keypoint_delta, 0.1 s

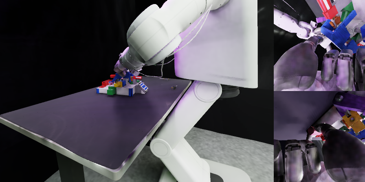R -104 190 1076, -18 87 -47, 94 1 -34, 15, tips -36 -84 195, -34 -105 195, -18 -75 99, 1 -78 90, 19 -87 80. L -60 97 895, 27 51 82, -96 14 24, 17, tips -41 83 194, -40 109 195, -17 75 101, 3 76 93, 21 82 84. Camera 243, 0 26 97, 100 0 0

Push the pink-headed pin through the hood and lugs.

R499500496514500495486500505t500500500i500500500 L500500500516498496484502504t500500500i500499500r500500500
